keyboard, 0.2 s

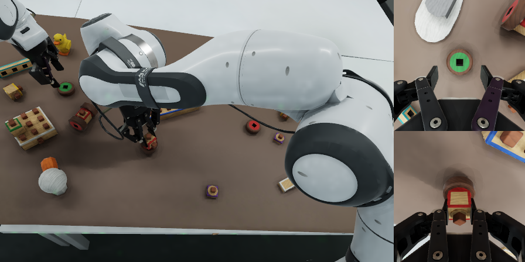R -31 661 371, 34 90 -28, 65 -1 76, 32. L -326 648 559, 25 97 3, 9 1 -100, 67. Camera 714, 14 84 53, 99 -16 0

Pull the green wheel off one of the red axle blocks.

R> f1 x32
